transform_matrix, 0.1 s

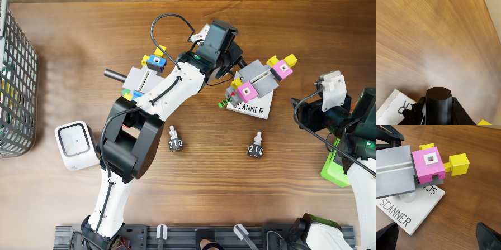R 337 -261 166, 75 30 -59, 36 -93 -2, 73. L 499 -93 99, 53 -48 -70, 39 -59 71, 20. Camera 30 32 906, 30 1 -95, 0 -100 -1
right matrix: 0.556 0.358 0.750 0.337 0.194 -0.933 0.302 -0.261 0.808 -0.023 -0.588 0.166; gripper: 0.073
left matrix: 0.752 0.388 0.533 0.499 0.647 -0.592 -0.480 -0.093 0.130 0.706 -0.696 0.099; gripper: 0.020

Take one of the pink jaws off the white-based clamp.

right matrix: 0.517 0.405 0.754 0.361 0.228 -0.914 0.335 -0.247 0.825 -0.001 -0.565 0.184; gripper: 0.074
left matrix: 0.752 0.387 0.533 0.499 0.646 -0.593 -0.481 -0.093 0.130 0.706 -0.696 0.099; gripper: 0.014
